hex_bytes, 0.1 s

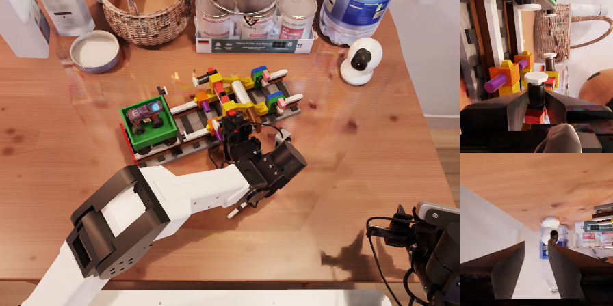R 335 635 202, 15 58 80, -98 -1 18, 24. L 10 689 411, -38 25 89, -6 -97 24, 19. Camera 784, 3 90 44, 100 -3 0

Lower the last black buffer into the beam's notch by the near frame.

800800800800800800B737FF7E080B800800800EE6
